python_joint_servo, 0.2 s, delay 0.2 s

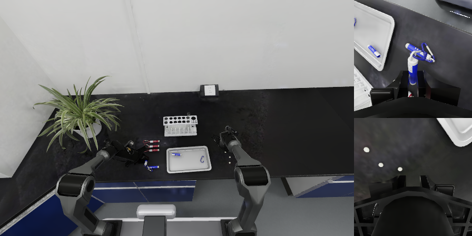R joints 3 111 -73 -12 43 52, 418 -313 59, 29 -14 -95, 65 75 9, 24. L joints -5 105 -60 -44 49 -2, 339 151 67, 12 -54 -84, -40 75 -53, 12. Camera -56 -58 921, 63 2 -77, 0 -100 -3
right.servo_j([0.046, 1.937, -1.274, -0.205, 0.742, 0.902])
right.gripper.move(0.024)
left.servo_j([-0.093, 1.833, -1.050, -0.765, 0.858, -0.034])
left.gripper.move(0.012)

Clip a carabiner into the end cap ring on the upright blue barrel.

right.servo_j([0.016, 1.968, -1.268, -0.239, 0.713, 0.858])
right.gripper.move(0.023)
left.servo_j([-0.091, 1.835, -1.056, -0.758, 0.804, 0.278])
left.gripper.move(0.000)
